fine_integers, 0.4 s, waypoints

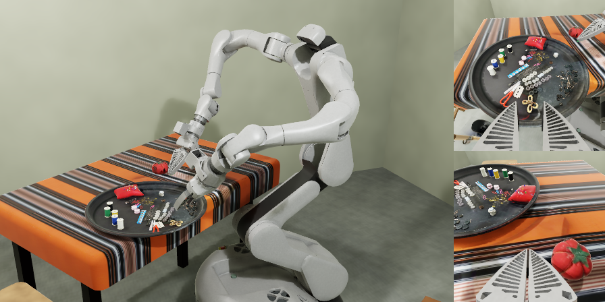R 529 -203 32, 60 28 -75, 42 -91 -1, 0. L 603 250 101, 29 -60 -74, -90 -44 0, 47. Camera 985 1677 826, -33 -88 -34, -94 35 0
52905,-20276,3168,-27367,-5930,-10310,6,60304,25003,10115,22238,-13912,8542,4694

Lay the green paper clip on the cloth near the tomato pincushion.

53391,-20263,3523,-27335,-5918,-10451,52,60281,24995,10096,22240,-13917,8534,4844
